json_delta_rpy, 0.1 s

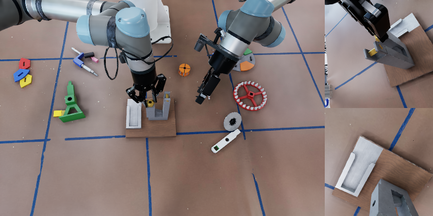R 525 4 150, 24 11 -96, -43 90 0, 36. L 546 165 200, 47 -45 -76, -72 30 -62, 88. Camera 863 -5 804, -43 7 -90, 7 100 4

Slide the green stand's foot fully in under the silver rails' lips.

{"right": {"position": {"x": -1.2, "y": -0.6, "z": 10.7}, "grip": 0.42}, "left": {"grip": 0.99}}
